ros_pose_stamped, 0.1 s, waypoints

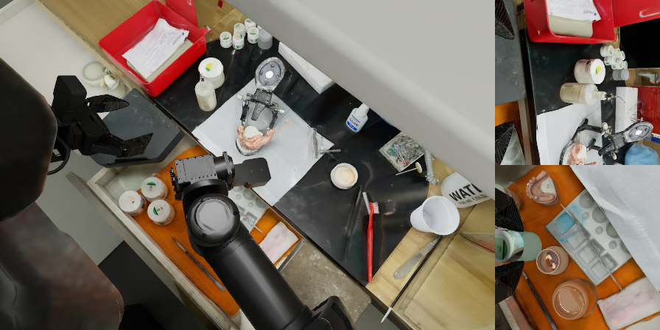R 206 15 -21, -9 10 -99, -55 -84 -3, 38. L 260 227 58, 79 -12 -60, -13 -99 2, 95. Camera 151 -185 761, 25 23 -94, 69 -73 0
right_pose: {position: {x: 0.2064, y: 0.0152, z: -0.0211}, orientation: {x: -0.956, y: 0.285, z: 0.057, w: 0.034}}
right_gripper: {position: 0.0385}
left_pose: {position: {x: 0.2596, y: 0.2273, z: 0.0583}, orientation: {x: 0.892, y: -0.054, z: 0.446, w: 0.037}}
left_gripper: {position: 0.0946}

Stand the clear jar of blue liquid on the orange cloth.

right_pose: {position: {x: 0.1794, y: 0.0584, z: -0.0711}, orientation: {x: -0.899, y: 0.424, z: 0.101, w: 0.045}}
right_gripper: {position: 0.0274}
